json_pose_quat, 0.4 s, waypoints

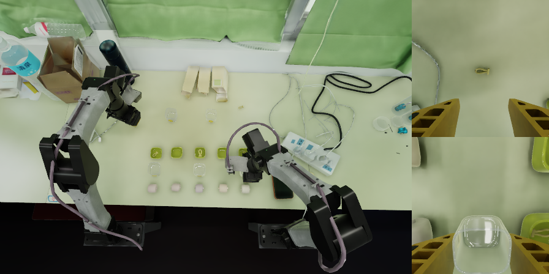R 234 -168 30, 0 19 -98, 100 0 0, 47. L 423 292 84, 3 2 -100, -37 -93 -3, 49. Camera 70 -26 903, 32 1 -95, 1 -100 -1
{"right": {"position": [0.234, -0.168, 0.030], "rotation": [0.068, -0.706, -0.702, -0.067], "gripper": 0.047}, "left": {"position": [0.423, 0.292, 0.084], "rotation": [0.013, -0.982, 0.191, -0.012], "gripper": 0.049}}

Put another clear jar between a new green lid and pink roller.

{"right": {"rotation": [0.069, -0.706, -0.702, -0.069], "gripper": 0.033}, "left": {"position": [0.426, 0.294, 0.069], "rotation": [0.001, -0.981, 0.193, -0.008]}}
